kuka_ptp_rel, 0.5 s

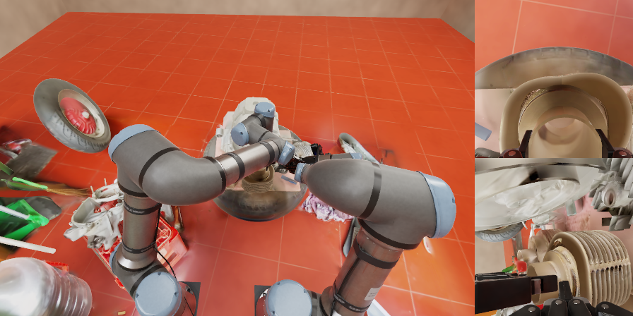R joints -105 -115 -116 -37 153 2, 539 -215 362, 24 85 -46, -12 -44 -89, 0. L joints 50 -66 91 -110 -95 -220, 538 -118 344, -12 -1 -99, 0 100 -1, 62. Camera -107 -43 1183, 64 3 -77, 4 -100 0

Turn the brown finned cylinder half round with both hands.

R: GRIP(0.1)
L: PTP_REL {A1 0.00, A2 0.13, A3 0.13, A4 -0.27, A5 0.00, A6 0.00}
L: GRIP(22.5)
